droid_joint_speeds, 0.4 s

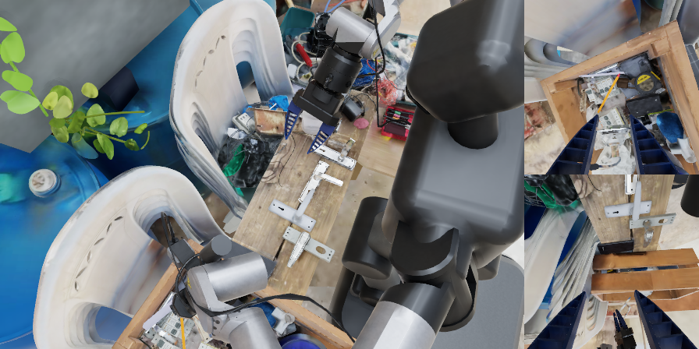R joints -53 -84 65 -136 103 -32 -99, 290 -69 289, 18 62 -77, -96 27 -1, 61. L joints -61 95 -68 -119 71 62 73, 384 360 275, 32 9 -94, -49 -84 -24, 38. Camera 196 433 1295, 14 -36 -92, -94 -35 0

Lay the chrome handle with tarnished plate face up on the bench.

[-0.01, 0.02, -0.01, 0.01, -0.02, 0.00, 0.02, 0.40, -0.03, 0.04, 0.02, -0.04, 0.05, 0.03, 0.01, 1.00]
